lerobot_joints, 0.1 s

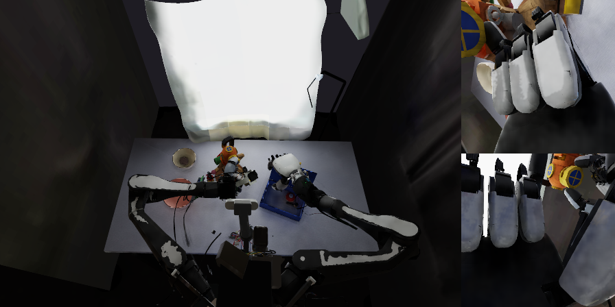R joints -28 -36 35 35 29 -89, 394 -133 195, 2 66 -75, -94 -24 -23, 60, tips 31 117 77, 34 32 83, 22 77 10, 38 76 -3, 52 74 -17. L joints 12 -77 40 -145 -78 -4, 445 28 210, 98 20 0, 0 2 -100, 40, tips 32 -101 75, 33 -35 78, 21 -71 12, 36 -70 -1, 51 -70 -13. Camera -127 9 1200, 53 3 -85, 4 -100 -2
{"right_j1.pos": -28.3, "right_j2.pos": -36.4, "right_j3.pos": 34.6, "right_j4.pos": 35.3, "right_j5.pos": 28.6, "right_j6.pos": -88.6, "right_grip.pos": 63, "right_thumb_x.pos": 31.1, "right_thumb_y.pos": 116.6, "right_thumb_z.pos": 76.7, "right_index_x.pos": 34.3, "right_index_y.pos": 31.8, "right_index_z.pos": 82.7, "right_middle_x.pos": 22.3, "right_middle_y.pos": 77.3, "right_middle_z.pos": 9.7, "right_ring_x.pos": 38.3, "right_ring_y.pos": 75.8, "right_ring_z.pos": -3.0, "right_little_x.pos": 51.8, "right_little_y.pos": 74.1, "right_little_z.pos": -17.4, "left_j1.pos": 11.5, "left_j2.pos": -77.3, "left_j3.pos": 40.5, "left_j4.pos": -144.7, "left_j5.pos": -77.8, "left_j6.pos": -3.8, "left_grip.pos": 43, "left_thumb_x.pos": 31.8, "left_thumb_y.pos": -101.1, "left_thumb_z.pos": 75.4, "left_index_x.pos": 32.8, "left_index_y.pos": -34.8, "left_index_z.pos": 78.0, "left_middle_x.pos": 21.3, "left_middle_y.pos": -70.9, "left_middle_z.pos": 11.7, "left_ring_x.pos": 35.6, "left_ring_y.pos": -69.9, "left_ring_z.pos": -0.6, "left_little_x.pos": 51.1, "left_little_y.pos": -69.6, "left_little_z.pos": -12.6}

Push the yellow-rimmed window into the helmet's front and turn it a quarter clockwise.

{"right_j1.pos": -28.3, "right_j2.pos": -36.4, "right_j3.pos": 34.6, "right_j4.pos": 35.3, "right_j5.pos": 28.6, "right_j6.pos": -88.6, "right_grip.pos": 70, "right_thumb_x.pos": 31.2, "right_thumb_y.pos": 116.3, "right_thumb_z.pos": 76.7, "right_index_x.pos": 34.4, "right_index_y.pos": 32.1, "right_index_z.pos": 82.6, "right_middle_x.pos": 22.3, "right_middle_y.pos": 77.3, "right_middle_z.pos": 9.7, "right_ring_x.pos": 38.3, "right_ring_y.pos": 75.7, "right_ring_z.pos": -3.0, "right_little_x.pos": 51.8, "right_little_y.pos": 74.1, "right_little_z.pos": -17.4, "left_j1.pos": 11.5, "left_j2.pos": -77.5, "left_j3.pos": 40.5, "left_j4.pos": -144.7, "left_j5.pos": -78.0, "left_j6.pos": -4.0, "left_grip.pos": 60, "left_thumb_x.pos": 31.8, "left_thumb_y.pos": -101.3, "left_thumb_z.pos": 75.4, "left_index_x.pos": 32.8, "left_index_y.pos": -34.7, "left_index_z.pos": 78.0, "left_middle_x.pos": 21.3, "left_middle_y.pos": -70.9, "left_middle_z.pos": 11.7, "left_ring_x.pos": 35.5, "left_ring_y.pos": -69.9, "left_ring_z.pos": -0.6, "left_little_x.pos": 51.1, "left_little_y.pos": -69.6, "left_little_z.pos": -12.6}
